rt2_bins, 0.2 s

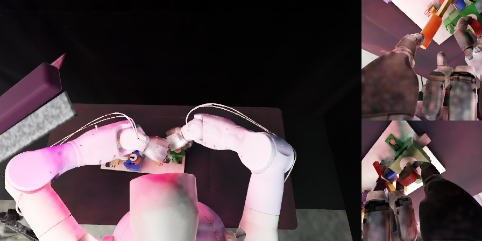R 434 -29 101, 19 -1 -98, -7 -100 0, 30, tips -52 -70 199, -49 -109 200, -28 -74 101, -8 -76 93, 11 -84 84. L 372 50 169, 20 -2 -98, -13 -99 0, 36, tips -50 73 196, -49 120 196, -28 79 96, -7 80 91, 12 87 82. Camera 74 -35 1201, 41 -1 -91, -3 -100 0

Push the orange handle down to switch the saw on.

0 128 128 128 128 128 128 255 128 128 128 128 128 128 128 128 128 128 128 128 128 128 128 127 131 121 128 128 128 164 128 128 128 128 128 128 128 128 128 128 128 128 128 128 128
